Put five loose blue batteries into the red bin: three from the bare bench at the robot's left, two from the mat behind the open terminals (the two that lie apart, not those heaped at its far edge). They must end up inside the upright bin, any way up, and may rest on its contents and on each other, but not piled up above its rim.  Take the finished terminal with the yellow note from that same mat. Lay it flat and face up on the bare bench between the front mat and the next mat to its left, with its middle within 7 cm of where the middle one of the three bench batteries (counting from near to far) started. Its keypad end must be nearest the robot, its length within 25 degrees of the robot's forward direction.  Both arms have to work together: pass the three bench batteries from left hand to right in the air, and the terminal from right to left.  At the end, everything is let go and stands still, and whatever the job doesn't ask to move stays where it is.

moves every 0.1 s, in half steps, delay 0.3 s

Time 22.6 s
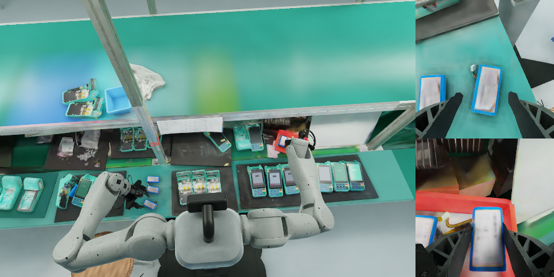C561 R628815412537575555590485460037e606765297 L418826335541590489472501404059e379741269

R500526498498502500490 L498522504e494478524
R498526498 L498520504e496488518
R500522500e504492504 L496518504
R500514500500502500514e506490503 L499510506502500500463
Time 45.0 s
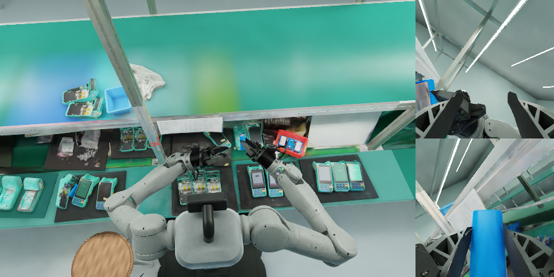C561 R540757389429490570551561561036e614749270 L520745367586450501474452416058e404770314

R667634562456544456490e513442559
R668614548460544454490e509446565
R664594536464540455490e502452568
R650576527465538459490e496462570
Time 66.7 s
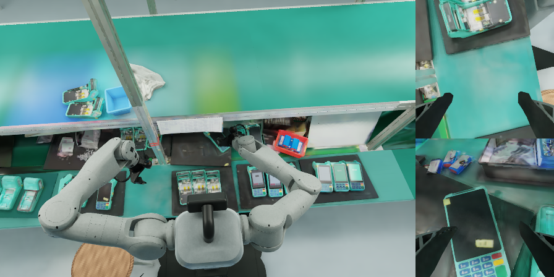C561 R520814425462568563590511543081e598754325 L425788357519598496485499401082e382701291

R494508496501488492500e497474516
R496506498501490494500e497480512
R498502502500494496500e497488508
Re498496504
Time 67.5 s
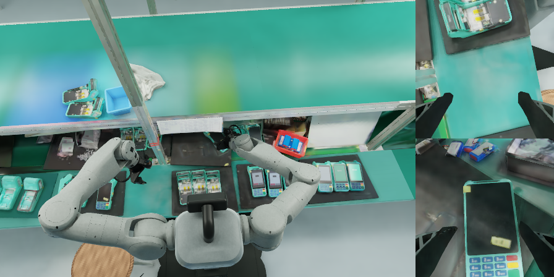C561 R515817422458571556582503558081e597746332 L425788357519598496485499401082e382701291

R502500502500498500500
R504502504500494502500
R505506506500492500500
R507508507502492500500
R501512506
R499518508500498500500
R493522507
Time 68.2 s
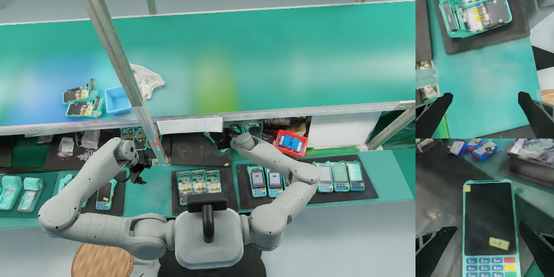C561 R515817423454571554579504562081e596745332 L425788357519598496485499401082e382701291

R495524508
R494526505
R494526505
R494524505
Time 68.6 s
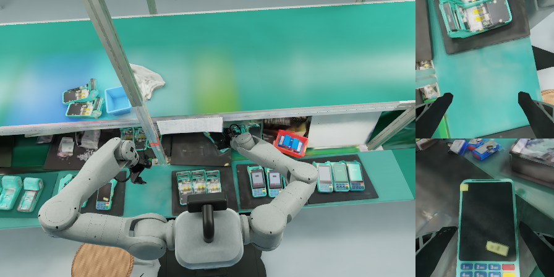C561 R514820425453570554577504563081e595746333 L425788357519598496485499401082e382701291

R495522508
R498514504500500500473
R500506500500500500473
R500504498498500500481
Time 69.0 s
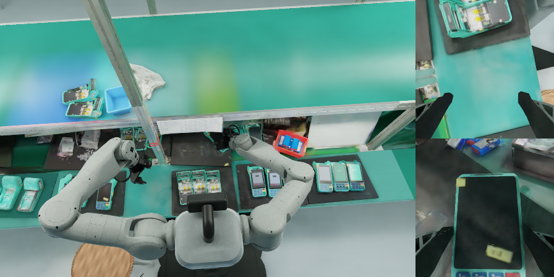C561 R513825426453570553578504563081e592748335 L425788357519598496485499401082e382701291

R500504498498500500481
R500504498500500498481
R499480492
R497458486
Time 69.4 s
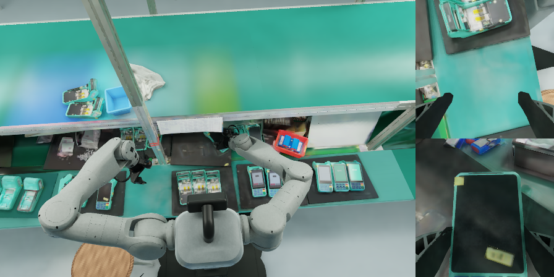C561 R513826427453570553577504563074e592749335 L425788357519598496485499401082e382701291

R485438461
R475428438
R467430419
R467432417
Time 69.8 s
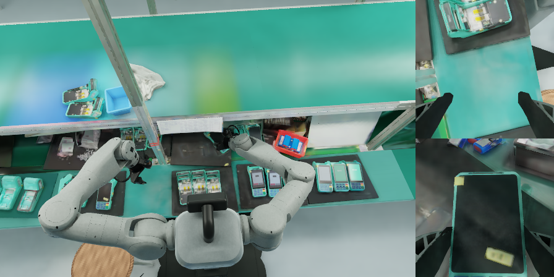C561 R513822423455572553578503563074e594747334 L425788357519598496485499401082e382701291

R467434417
R469436419
R475448438
R480460456
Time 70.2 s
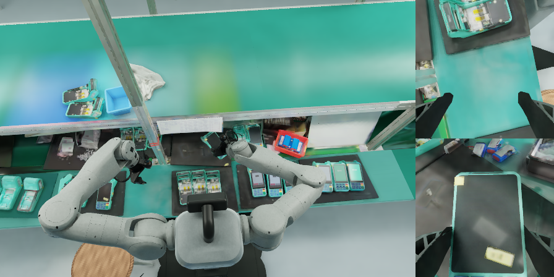C561 R508810407455572553578503562074e601744328 L425788357519598496485499401082e382701291

R490478479
R494486496
R502492502
R500492502
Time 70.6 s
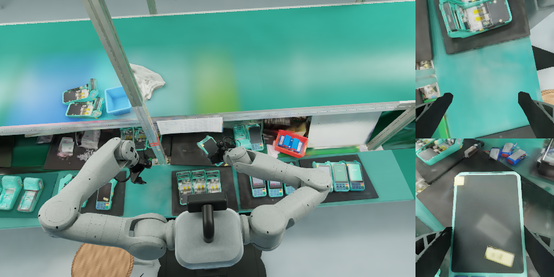C561 R504802395454571553578503563074e604742324 L425788357519598496485499401082e382701291

R500494504
R498494504
R498494502
R500496502
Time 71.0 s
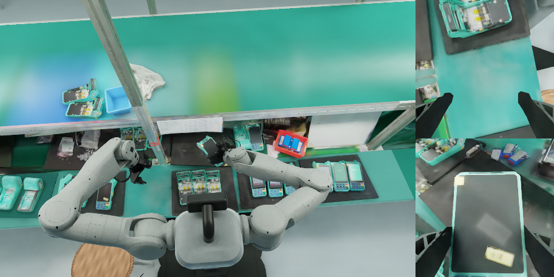C561 R504801395454571553578503563074e604742324 L425788357519598496485499401082e382701291

hold
hold
hold
R488502497500496500490e496502506
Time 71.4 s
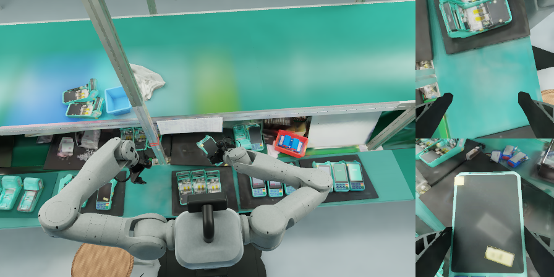C561 R504800395454571553578503563074e604742325 L425788357519598496485499401082e382701291

R455504486498486500490e482510521
R412510468498474500490e460520541
R378510451498464498490e441528555
R355514431498456496490e422534562
R342510418498452498490e408536562
R344506404498452498490e401534556
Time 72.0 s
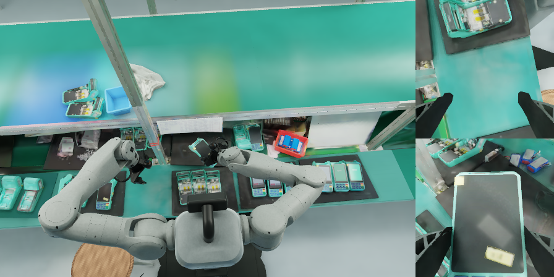C561 R491801391447571546568503573074e598744330 L425788357519598496485499401082e382701291

R354500399500454498490e396532547
R370496399500458498490e401528536
R395494409500464498490e412522525
R422494427500474498490e430514516
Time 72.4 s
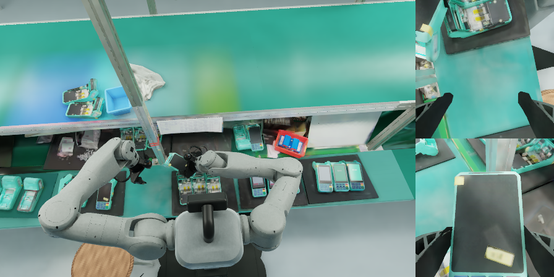C561 R459802373436573526539502592074e580751342 L425788357519598496485499401082e382701291

R455496458500486498490e457508508
R483500485e482504502
R498502498
hold
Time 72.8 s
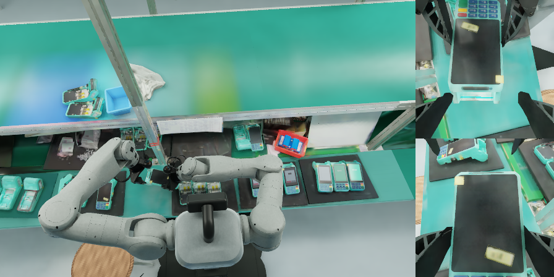C561 R439801356433574511517501599074e564755347 L425788357519598496485499401082e382701291

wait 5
R498488498
R500474498498500500490
R496462500e496456518
R494462503e494444524
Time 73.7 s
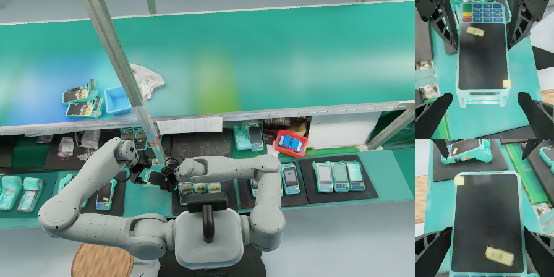C561 R438801355434574510516501599074e562754348 L425788357519598496485499401082e382701291

R496466506
R494470501
R496480500e495470510
R498492502e499474508
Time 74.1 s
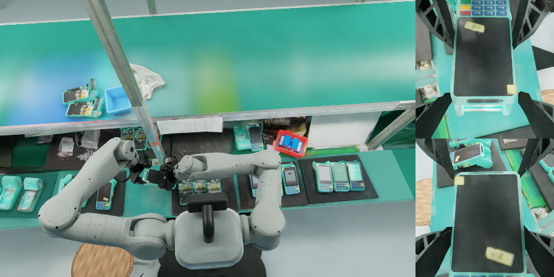C561 R438794355433574509516502599074e561748350 L425788357519598496485499401082e382701291

R504502502
hold
hold
L500500500500500500473
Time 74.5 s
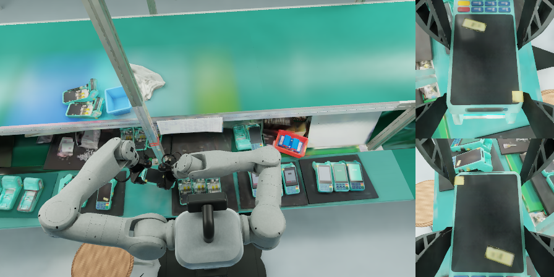C561 R437791355433574509515502599074e560744352 L425788357519598496485499401082e382701291

L500500500500500500473
L500500500500500500481
L500500500500500500481
L500500500500500500481
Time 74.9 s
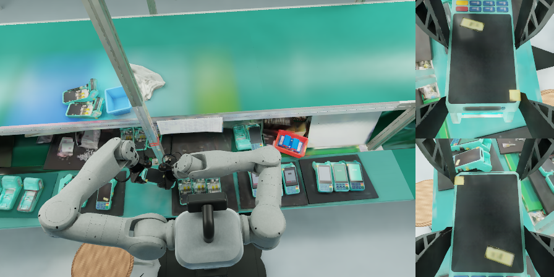C561 R437791355433574510516501599074e561744352 L425788357519598496485499401075e382701291

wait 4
R500500500500500500514
R500500500500500500508
R500500500500500500506
hold
hold
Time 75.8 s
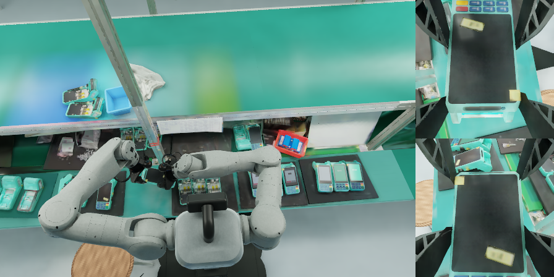C561 R437791355433574509516502599078e561744352 L425788357519598496485499401075e382701291

hold
R512488501
R524474500
R534456497e534444503
R543448494e542428502
R538458499
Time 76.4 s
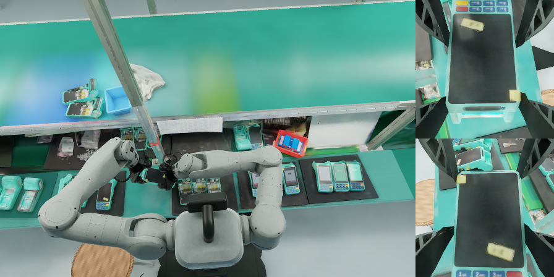C561 R439789355433574509516502599081e562742352 L425788357519598496485499401075e382701291

R528470498
R514484497e512468499
R504492500e504474500
hold
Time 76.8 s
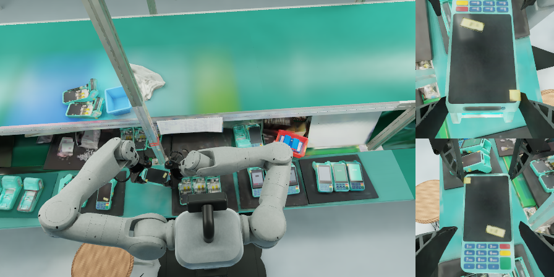C561 R446781354433574509516502599081e569733351 L425788357519598496485499401075e382701291

hold
hold
L493506507504502502490e502498502
L478520524511514511490e507488513
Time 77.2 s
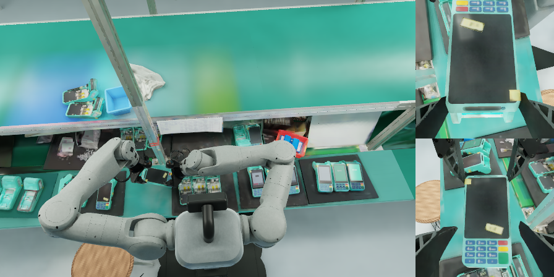C561 R447779354433574510516501599081e571730351 L425788357519598496485499401075e382700291

L460534543516528519490e514478527
L451546556520542524490e523472542
L457554559520558524490e529468555
L472562546512568521490e537470565
L490568525503576516490e542476574
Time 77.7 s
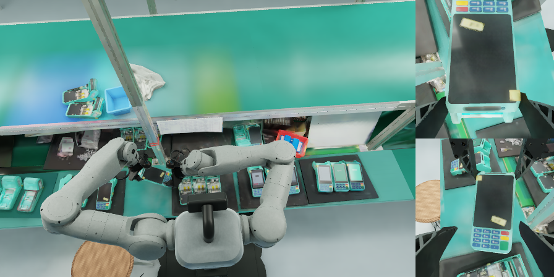C561 R447779354433574509516501599081e571730351 L419793364510599504469507405075e384698295

L508574499493580511490e546484578
L517576469482576504490e548492576
L521570448472568502490e548500572
L513558439470556501490e543506562
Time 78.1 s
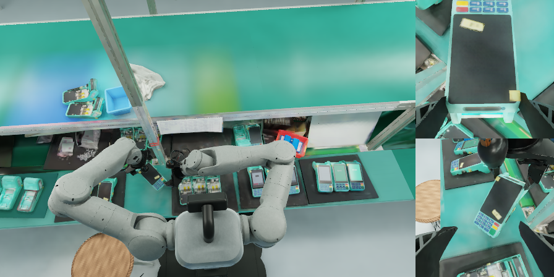C561 R447779354433574509516502599081e571730351 L416805373502599511424509436075e392692308

L509542445474542500490e532508545
L501524464484524501490e520506526
L499510486494508499490e509502511
hold
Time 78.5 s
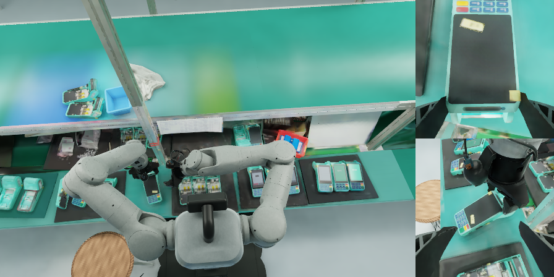C561 R447779354433574509516502599081e571730351 L420818363503600491403501477075e400692320

hold
hold
hold
L500508500
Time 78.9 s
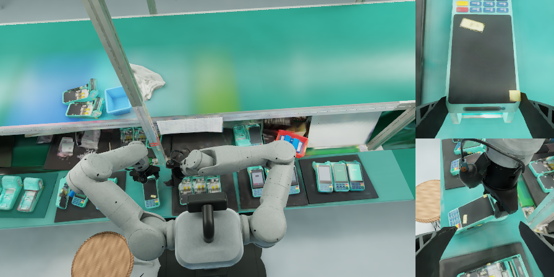C561 R447779354433574509516502599081e571730351 L420820360503599486401500483075e402693323

L500516498
L500520498
L502520500500498502490
L502520500
L500520498
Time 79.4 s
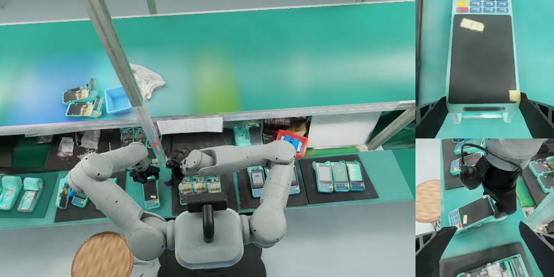C561 R447779354433574509516502599081e571730351 L420822360502599486401500483075e402694324

L500512498500500500514
L502504500500500500508
L502500502500500500506
hold
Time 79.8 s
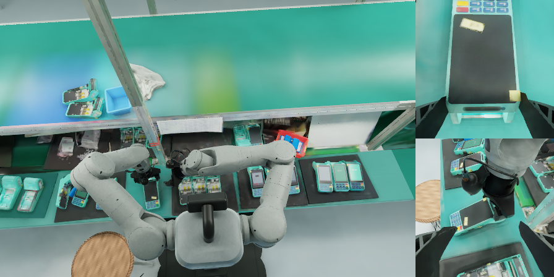C561 R447779354433574509516502599081e571730351 L420826360501599486402499483076e403696326

hold
hold
L502480502
L499458506
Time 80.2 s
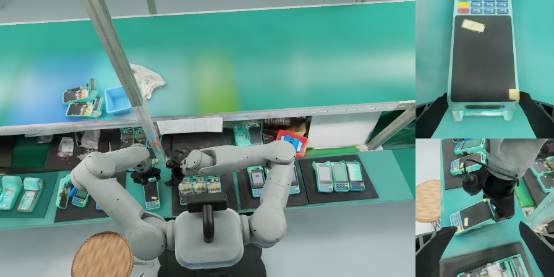C561 R447779354433574509516502599081e571730351 L420826360501599486402499483082e403695326

L497432510
L497416508
L499428508
L497446508
L498472502
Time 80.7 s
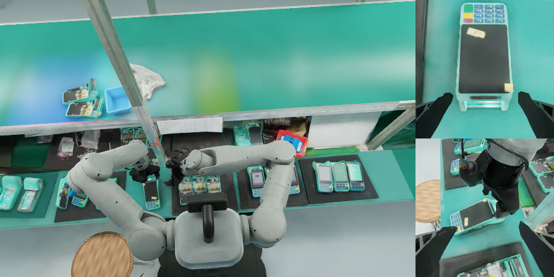C561 R447779354433574509516502599081e571730351 L420816360502599485402499483082e403691323

L498490502
hold
hold
hold
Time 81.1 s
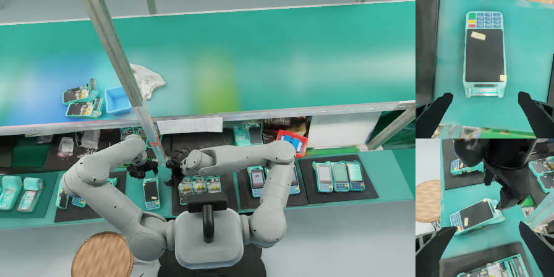C561 R447779354433574509516502599081e571730351 L420807361502599486402499483082e404685318

hold
hold
hold
hold
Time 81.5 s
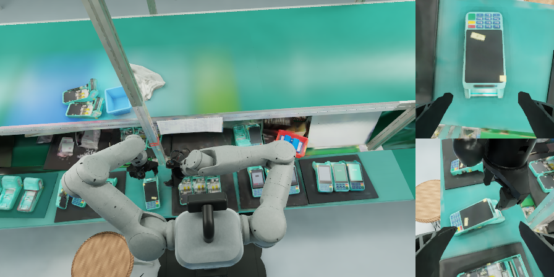C561 R447779354433574509516502599081e571730351 L420807361502599486402499483082e404685318

hold
hold
hold
hold
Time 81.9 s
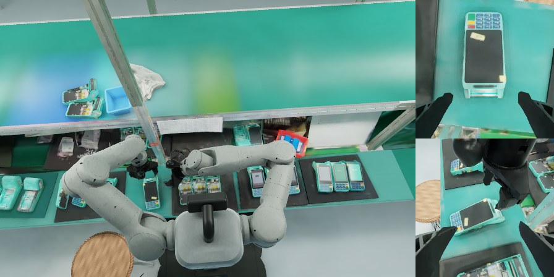C561 R447779354433574509516502599081e571730351 L420807361501599486402499483082e404685318

hold
hold
hold
hold
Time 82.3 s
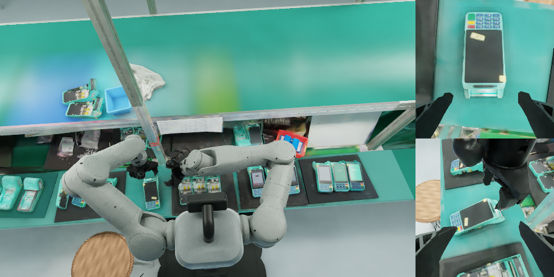C561 R447779354433574509516502599081e571730351 L420807361501599486402499483082e404685318

done
